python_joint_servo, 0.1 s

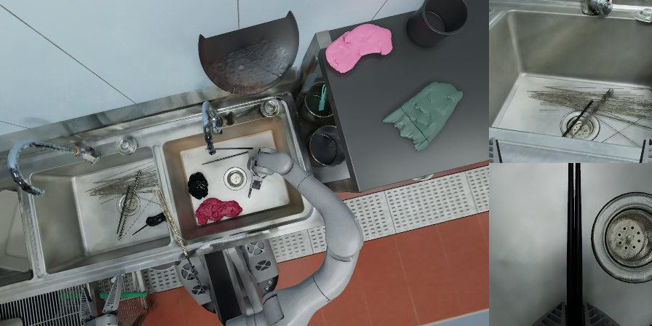R joints 79 -62 -151 -98 1 29 57, 454 -333 93, 0 6 -100, 56 82 5, 12. L joints 114 16 -127 -167 -145 69 20, 253 342 327, 80 1 -60, 3 -100 1, 119. Camera 412 -264 1249, 8 -3 -100, -35 -94 0
right.servo_j([1.382, -1.083, -2.643, -1.719, 0.010, 0.515, 0.990])
right.gripper.move(0.012)
left.servo_j([1.998, 0.282, -2.224, -2.911, -2.523, 1.204, 0.353])
left.gripper.move(0.119)

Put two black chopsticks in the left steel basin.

right.servo_j([1.462, -1.111, -2.632, -1.773, 0.044, 0.528, 1.019])
right.gripper.move(0.000)
